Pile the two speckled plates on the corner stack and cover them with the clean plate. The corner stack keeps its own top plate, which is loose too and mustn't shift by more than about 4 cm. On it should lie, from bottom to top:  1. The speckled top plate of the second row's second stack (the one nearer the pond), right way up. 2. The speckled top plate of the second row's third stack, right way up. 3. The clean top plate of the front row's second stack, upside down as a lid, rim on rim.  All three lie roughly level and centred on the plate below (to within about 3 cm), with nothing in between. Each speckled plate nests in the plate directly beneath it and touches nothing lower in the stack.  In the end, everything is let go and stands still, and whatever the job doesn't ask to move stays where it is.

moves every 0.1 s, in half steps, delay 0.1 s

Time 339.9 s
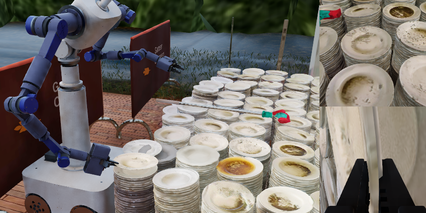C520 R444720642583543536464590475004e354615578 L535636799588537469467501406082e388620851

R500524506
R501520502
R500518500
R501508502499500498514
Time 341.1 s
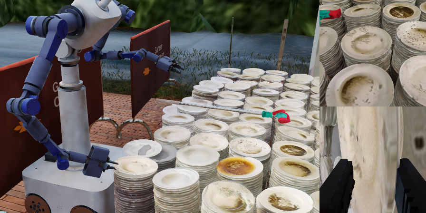C520 R442722643583542536465590476020e354616580 L535636799588537469467501406082e388620851

R487496492
R483494493
R483496493
R483490493500500500520
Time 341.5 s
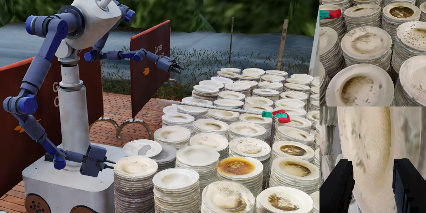C520 R439720642583542536465590476020e352614578 L535636799588537469467501406082e388620851

R480486490500500500520
R477484489498500501509
R478484491
R478484491
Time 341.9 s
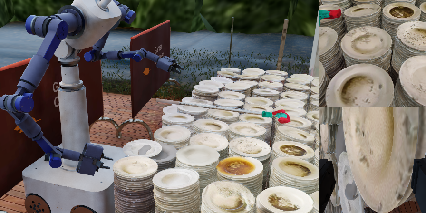C520 R435717640583542536465590475040e349611576 L535636799588537469467501406082e388620851

R478484491
R483488493
R492496496
hold
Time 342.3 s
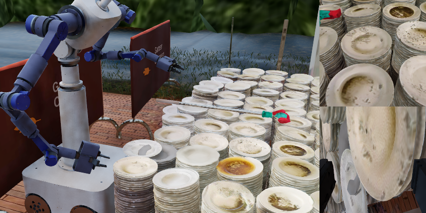C520 R432714639583542536465590475040e347609573 L535636799588537469467501406082e388620851

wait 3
L500506500e502500499
L503524497498500505500e508506499
L508548493495500510500e518512496
L513570489493502515500e525520493
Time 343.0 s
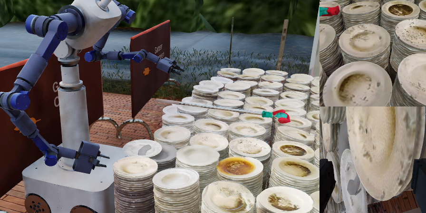C520 R432714639583542536465590475040e347608573 L535638799587538469466500406082e389621850

L516588486492502520500e535524491
L517602483489500523500e541528489
L518614481487500528500e548530487
L520622478486500531500e554532485
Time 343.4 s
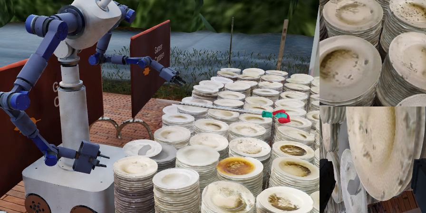C520 R432714639583542536465590475040e347608573 L538660795579550465467487407082e397626848

L517624477482500532500e558530483
L518624474478500533500e563530481
L519618470476498534500e567530480
L517608466474496535500e571526479
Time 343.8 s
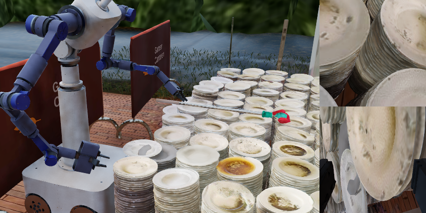C520 R432714639583542536465590475040e347608573 L541687790565563457472467410082e409633845

L519598463472494534500e573524480
L520584461469494532500e575520479
L522568456467494531500e575518477
L522554454466494529500e573514478
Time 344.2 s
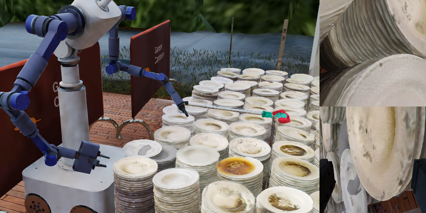C520 R432714639583542536465590475040e347608573 L544708782550567445487443419082e425637840

L525536453465492527500e571510479
L530522453466492525500e567506480
L532510452467492520500e565504481
L531502457470492517500e556502484
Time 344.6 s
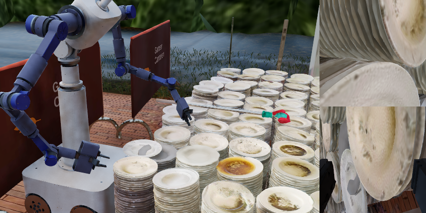C520 R432714639583542536465590475040e347608573 L549715772540560431505423436082e439639836

L529494464472492517500e550500486
L529488468475492513500e544498486
L525488474480494509500e535498490
L518490481486496507500e525498493
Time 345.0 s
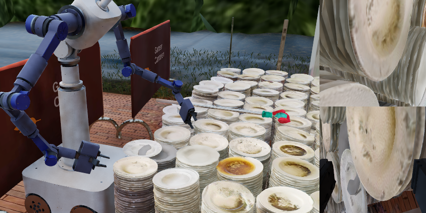C520 R432714639583542536465590475040e347608573 L555714765538550422517414453082e449639833

L514492491491496503500e515498495
L506496498e504500499
hold
hold
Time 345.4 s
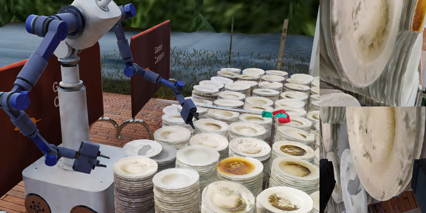C520 R432714639583542536465590475040e347608573 L557713763539547420520411458082e452639832

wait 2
L505506492
L510512481
L513514478
L513514478
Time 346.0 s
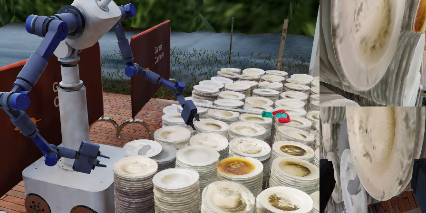C520 R432714639583542536465590475040e347608573 L558715761538547420520412458082e454639831

L513512478
L514512480
L514514480
L513510483
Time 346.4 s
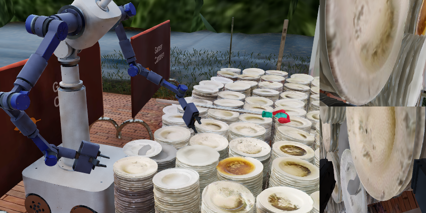C520 R432714639583542536465590475040e347608573 L560718757538547420520412458082e459638827

L512508481
L513508478
L508502487
L508502487
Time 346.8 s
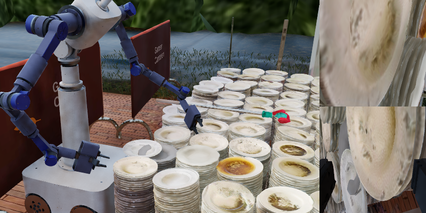C520 R432714639583542536465590475040e347608573 L563720753538547420520412458082e464637824

L510506481
L511504479
L508502482
L506502487
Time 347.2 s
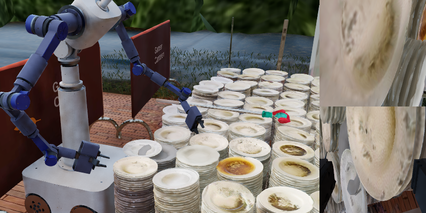C520 R432714639583542536465590475040e347608573 L564721750538547420520412458082e467636822

L505502490
L503502497500500500485
L501504502500500500485
L499506504502500499478
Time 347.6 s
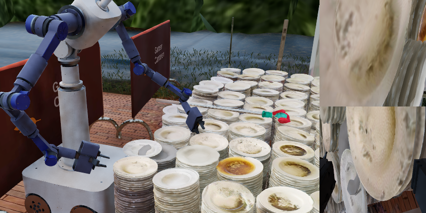C520 R432714639583542536465590475040e347608573 L565722748538547420520412458073e468636820

L499504504500500500484
L498506505500500500478
L497506503500500500484
L499506504500500500477
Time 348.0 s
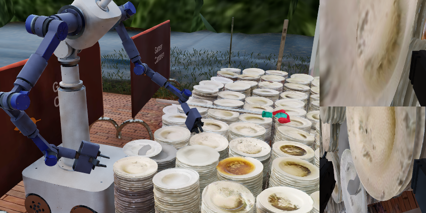C520 R432714639583542536465590475040e347608573 L564724749538547421520412457040e469636820

L499504504500500500483
L499504504500500500481
L499506504500500500487
L501504502500500500489
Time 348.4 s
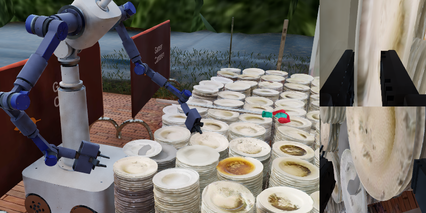C520 R432714639583542536465590475040e347608573 L564725750538548421520412457008e469635820

L500500500500500500495
hold
hold
hold
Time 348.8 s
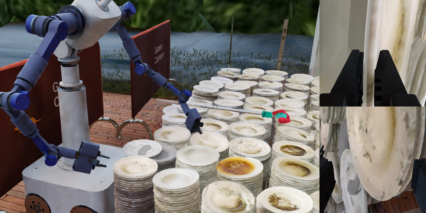C520 R432714639583542536465590475040e347608573 L564725750538547420520412457005e470635820

L500492500
L500484500
L499478503497500499497
L497474503
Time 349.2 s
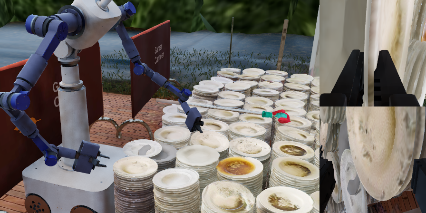C520 R432714639583542536465590475040e347608573 L564724750539547421521412457004e468636821

L497472503497500499497
L497472503497502497497
L495472504495502498497
L497472503
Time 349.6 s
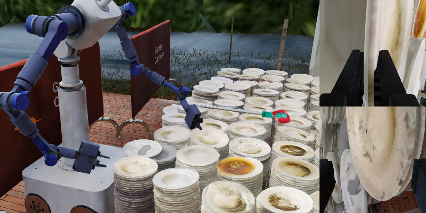C520 R432714639583542536465590475040e347608573 L563718751539545420519411459004e463637823

L499480503497500499497
L499480503497500497497
L497474503495500498497
L497470503
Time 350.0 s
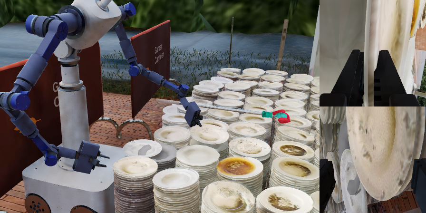C520 R432714639583542536465590475040e347608573 L563713752539542418518409462004e460638825

L497472503497500497497
L498472505497500497497
L498472505495500498497
L499478503
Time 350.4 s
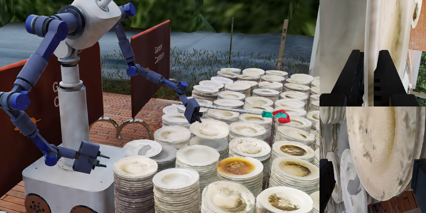C520 R432714639583542536465590475040e347608573 L563706753540539417517408465004e457639826

L498490501
hold
hold
hold
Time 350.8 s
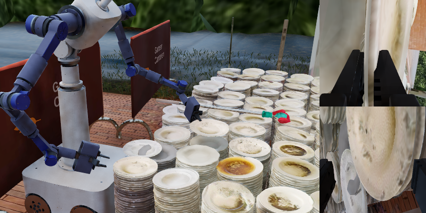C520 R432714639583542536465590475040e347608573 L562705753540538417516408466004e454639827

hold
L473508484503504501497e483502495
L403522444508510504497e434508488
L326522395510516505497e377508479
L276500364508520504497e341498473
L276462362503516501497e334484471
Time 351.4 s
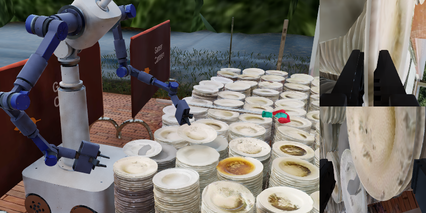C520 R432714639583542536465590475040e347608573 L538706738532543416515410459004e439640824

L317438383496508501497e354474474
L384448427494502500497e405478484
L454476474e462490495
L492496496
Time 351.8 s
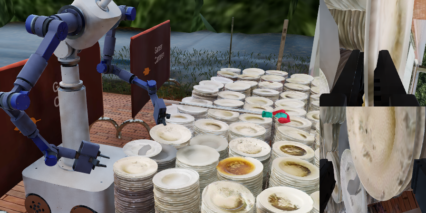C520 R432714639583542536465590475040e347608573 L506697717527542413513409460004e414636819

hold
hold
hold
hold
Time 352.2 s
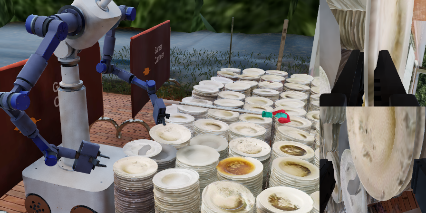C520 R432714639583542536465590475040e347608573 L506697718527542413513409460004e413636820

L483508476501502502497e502500495
L437528421501506504497e502498482
L381548366502512506497e503496467
L338556340502516506497e503494454
L331554357504516501497e502492452
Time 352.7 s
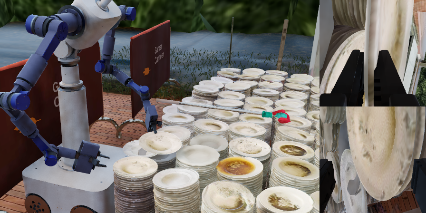C520 R432714639583542536465590475040e347608573 L493703702523543413514410459004e414635816

L348542387506514498497e500492458
L404524435503508497497e501494472
L465508479e499498492
L495502498
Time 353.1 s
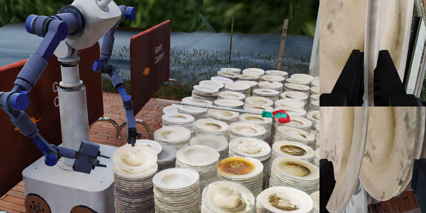C520 R432714639583542536465590475040e347608573 L462712678514546412509411455004e414634808

hold
hold
hold
L500510500
L503520501
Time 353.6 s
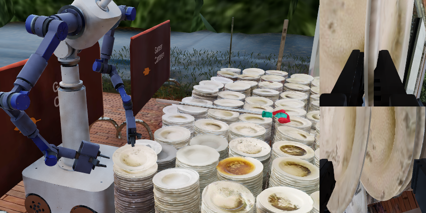C520 R432714639583542536465590475040e347608573 L461712678514546412509411455004e415634808

L503522501
L503520501
L502514499503500501514
L503510497505500502511
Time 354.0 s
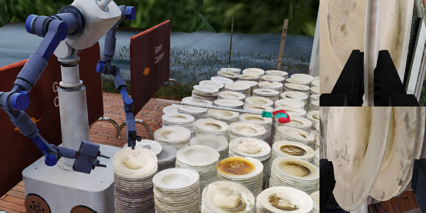C520 R432714639583542536465590475040e347608573 L462716678515546412509411455006e419635808

L500510494509500501518
L501510496509500501511
L495510493509502501517
L498512494511500500512
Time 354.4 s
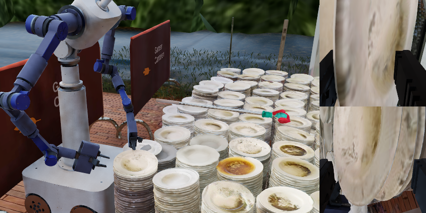C520 R432714639583542536465590475040e347608573 L463718677514551415510414450030e416633802

L499512492511500500518
L498510490509500501513
L500506489507500502519
L502502489507500502513e502494482
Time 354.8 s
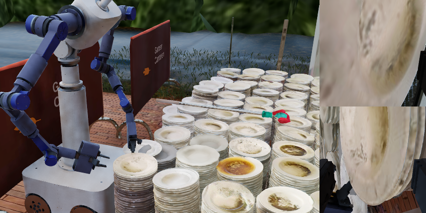C520 R432714639583542536465590475040e347608573 L462721676513557419511418444055e412630796

L501498502503500501505e501502504
L497496514
L496498512
L496498512
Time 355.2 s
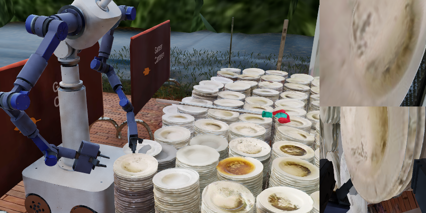C520 R432714639583542536465590475040e347608573 L463720676514559420511419443064e411630795

L497496514
L495498515
L496498512e501506521
L498498511e504508522
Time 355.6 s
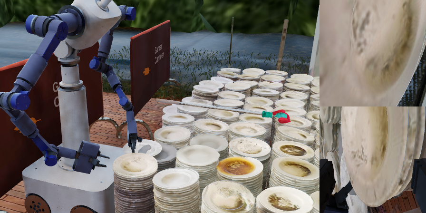C520 R432714639583542536465590475040e347608573 L462719678513558420512419443064e409630798

L498498511
L497498510
L497498510
L497500510
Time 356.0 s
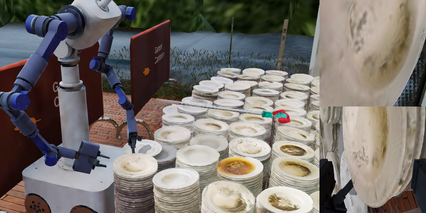C520 R432714639583542536465590475040e347608573 L463718680514558420512419443064e409631801

L496500508
L496500508
L497494514e497504520
L495488521e491502527
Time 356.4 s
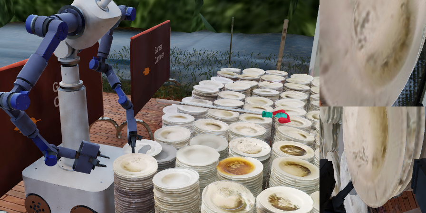C520 R432714639583542536465590475040e347608573 L462717682514558420512419443064e408631802

L495494515
L496500506
hold
hold
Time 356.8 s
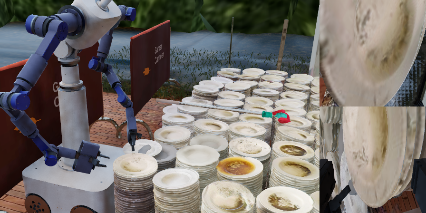C520 R432714639583542536465590475040e347608573 L462716684514558420512419443064e407631806

hold
L506502511e499500503
L523504545504498505500e494502519
L543504589505494509500e487504541
L559498628504492511500e483504559
L568484658502492512500e480502573
